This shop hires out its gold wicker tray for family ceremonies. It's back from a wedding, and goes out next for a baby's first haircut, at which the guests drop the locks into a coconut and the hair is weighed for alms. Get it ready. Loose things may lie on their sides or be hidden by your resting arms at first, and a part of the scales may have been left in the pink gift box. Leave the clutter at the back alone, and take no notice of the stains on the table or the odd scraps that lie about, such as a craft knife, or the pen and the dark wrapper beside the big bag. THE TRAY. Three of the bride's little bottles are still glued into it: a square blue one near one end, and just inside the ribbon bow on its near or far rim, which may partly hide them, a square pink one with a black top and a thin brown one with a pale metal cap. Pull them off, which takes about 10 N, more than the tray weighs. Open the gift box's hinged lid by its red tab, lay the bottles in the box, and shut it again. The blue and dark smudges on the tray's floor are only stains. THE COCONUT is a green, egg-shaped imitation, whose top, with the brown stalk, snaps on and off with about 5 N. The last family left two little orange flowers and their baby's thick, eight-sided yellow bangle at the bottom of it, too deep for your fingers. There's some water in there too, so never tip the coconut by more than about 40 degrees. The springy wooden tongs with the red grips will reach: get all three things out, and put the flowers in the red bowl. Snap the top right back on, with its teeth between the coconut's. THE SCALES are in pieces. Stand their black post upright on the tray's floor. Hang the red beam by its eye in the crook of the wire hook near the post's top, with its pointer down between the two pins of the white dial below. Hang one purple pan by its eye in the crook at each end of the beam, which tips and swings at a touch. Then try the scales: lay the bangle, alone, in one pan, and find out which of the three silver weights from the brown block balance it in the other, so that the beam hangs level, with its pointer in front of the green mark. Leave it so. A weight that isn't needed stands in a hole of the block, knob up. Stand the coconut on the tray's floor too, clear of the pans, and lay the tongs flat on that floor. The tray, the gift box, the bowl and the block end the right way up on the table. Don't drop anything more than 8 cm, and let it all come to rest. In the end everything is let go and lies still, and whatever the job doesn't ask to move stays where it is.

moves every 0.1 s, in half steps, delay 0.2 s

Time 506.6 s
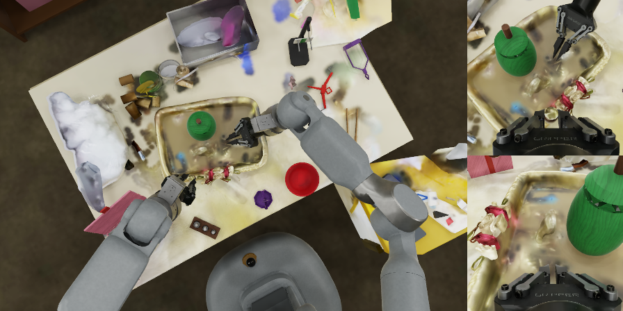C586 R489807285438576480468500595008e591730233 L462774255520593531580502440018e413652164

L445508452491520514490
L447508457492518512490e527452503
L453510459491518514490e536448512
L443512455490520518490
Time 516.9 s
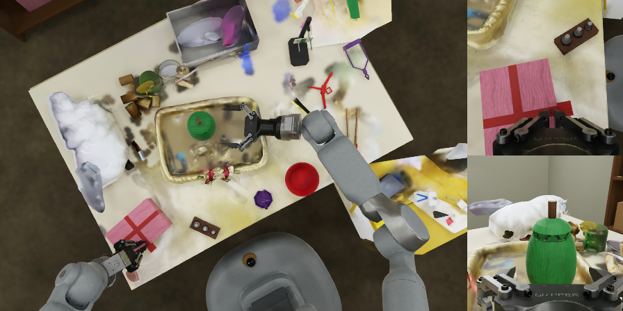C586 R482793296404527505505500600101e597742220 L430795207529594518553500415008e395659131

L496500501
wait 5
L497502501
L499504502
L500506500
L503504499
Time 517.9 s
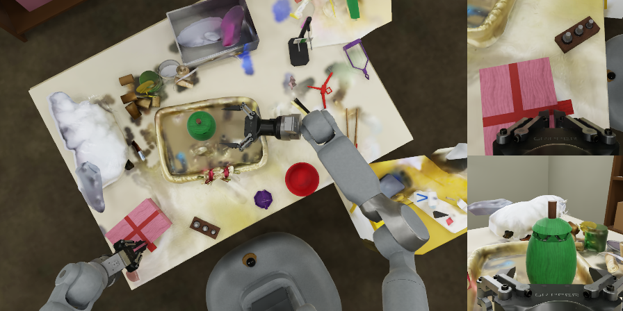C586 R482793296404527505505500600101e597742220 L429796207529594518553500415008e395660130

L502504501
L502506501
L502506501
L500500500
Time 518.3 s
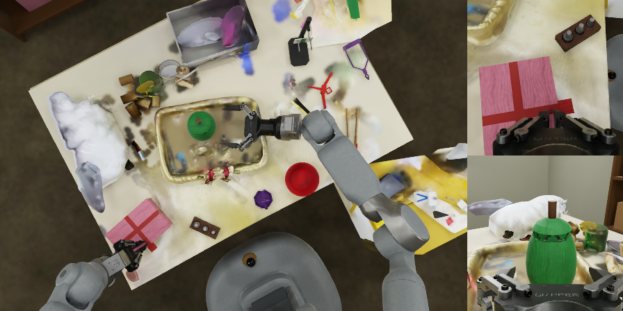C586 R482793296404527505505500600101e597742220 L429797207529594518553500415007e395660130

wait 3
R477508500 L500480500
R455514502 L500464500
R462510500 L502472501
R470510500 L503492497
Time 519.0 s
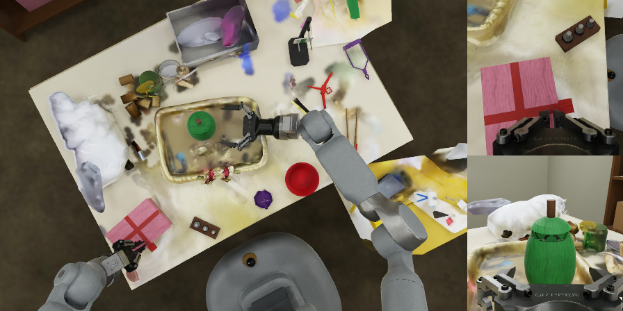C586 R478794296404527505505499600101e594742220 L429793208529594518553500415007e395659130

R473512504 L504500495
R466510499
R481506500
R487506502
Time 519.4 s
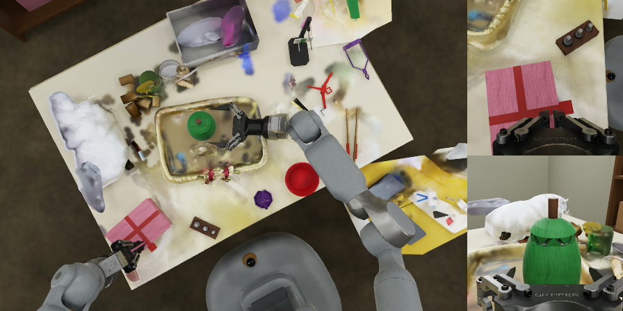C586 R472796296404527505505500600101e589743222 L429792208529594518553500415007e395658129

R487508502
R484506499
R485506499
R487506500
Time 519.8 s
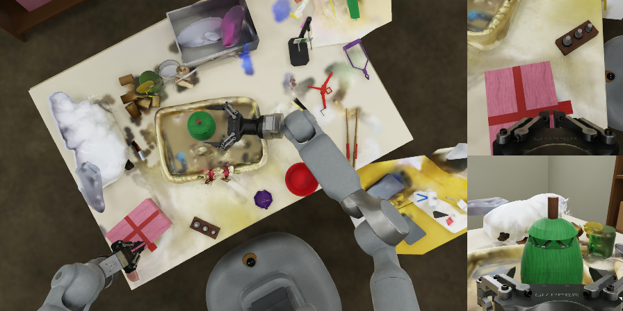C586 R469797296404527505505500600101e585743222 L429792207529594518553500415007e395658129

R487504500
R487504500
R492504499
R496504499500500500469
